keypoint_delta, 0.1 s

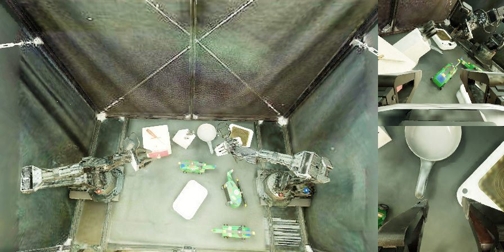R 187 1125 421, -22 86 46, 90 -1 45, 46. L -183 1026 329, 87 38 31, 47 -48 -74, 62. Camera 1244, 0 90 43, 100 0 0

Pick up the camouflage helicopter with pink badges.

R517500493484495485464498500 L504460520495519509482531489
